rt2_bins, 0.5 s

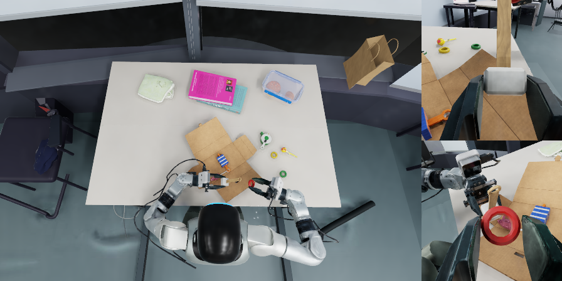R 194 -148 168, 34 93 -11, 89 -36 -27, 32. L 210 -32 98, -2 -100 -6, -100 2 3, 34. Camera 57 32 1079, 33 -1 -94, 2 -100 1

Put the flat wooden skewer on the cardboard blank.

0 135 144 136 126 129 128 188 128 128 128 128 128 128 195
